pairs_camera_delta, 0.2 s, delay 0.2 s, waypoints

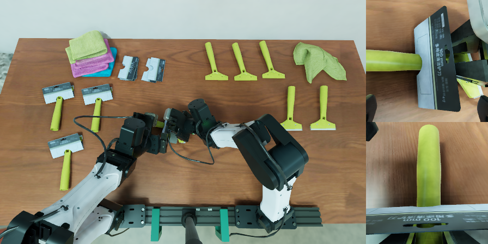R -56 16 814, -79 0 61, 26 -91 34, 22. L -94 42 746, 37 -28 89, 93 18 -33, 88. Camera 794, 1 -34 -94

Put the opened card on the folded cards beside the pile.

R: position x=+2 y=+2 z=+2 rotation rx=-0.5 ry=+0.9 rz=-0.3 grip=-22 | L: position x=-6 y=-2 z=+18 rotation rx=-0.9 ry=-2.7 rz=-1.4 grip=-1
